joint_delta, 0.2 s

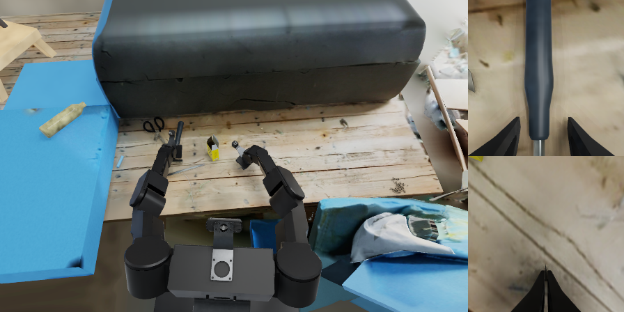R joints -58 3 56 -27 -40 29 49, 625 -39 13, 26 30 -92, 76 -65 0, 2. L joints 53 -18 -40 25 42 -4 -30, 691 312 15, 67 -3 -74, -4 -100 1, 44. Camera -168 -41 1265, 55 3 -83, 5 -100 0

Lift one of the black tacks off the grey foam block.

R503503496485497497508498 L500500500500500500500501
